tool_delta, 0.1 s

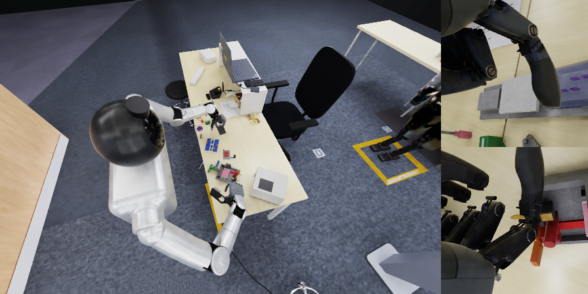R 34 1010 334, -34 94 2, 6 0 100, 34, tips 22 90 50, 6 149 132, -22 87 78, -43 102 82, -63 120 75. L -25 979 831, -47 88 -7, -81 -46 -37, 60, tips 20 -57 57, 17 -155 141, -18 -101 59, -38 -117 63, -56 -130 67. Camera 1081, 0 83 56, 100 0 0

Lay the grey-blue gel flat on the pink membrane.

R500500500500500500506t500500500i500499500 L493497500499501499507t500500500i500500500
